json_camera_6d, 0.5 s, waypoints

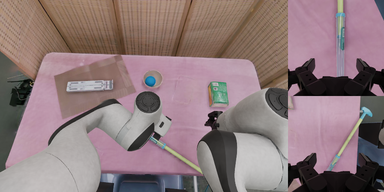R 235 150 559, -2 42 91, -5 91 -42, 85. L 17 142 728, 2 39 92, -57 76 -31, 85. Camera 869, 1 -39 -92
{"right": {"position": [0.235, 0.150, 0.559], "rotation": [0.998, 0.055, -0.002, -0.051, 0.906, -0.421], "gripper": 0.085}, "left": {"position": [0.017, 0.142, 0.728], "rotation": [0.823, 0.518, -0.234, -0.568, 0.763, -0.309], "gripper": 0.085}}

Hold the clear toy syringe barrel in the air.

{"right": {"position": [0.235, 0.150, 0.559], "rotation": [0.998, 0.055, -0.002, -0.051, 0.906, -0.421], "gripper": 0.085}, "left": {"position": [0.003, 0.151, 0.718], "rotation": [0.828, 0.521, -0.210, -0.561, 0.761, -0.325], "gripper": 0.085}}
